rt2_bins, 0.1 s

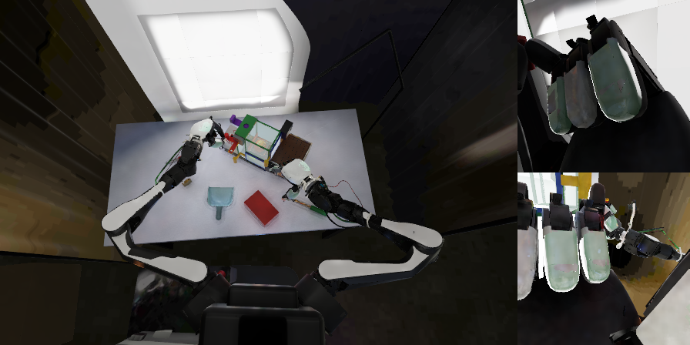R 343 -70 175, -23 81 -54, -89 -40 -22, 96, tips 38 137 77, 43 12 85, 24 79 11, 36 79 -5, 51 78 -21. L 525 160 213, 25 -82 -51, 96 29 0, 0, tips 22 -88 63, 22 -60 66, 16 -78 7, 32 -76 -5, 50 -74 -17. Camera 6 18 1191, 35 0 -94, 1 -100 1

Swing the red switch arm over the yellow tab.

0 128 128 128 128 128 128 0 128 128 128 128 128 128 128 128 128 128 128 128 128 128 128 129 127 128 128 128 128 255 128 128 128 128 128 128 128 128 128 128 128 128 128 128 128
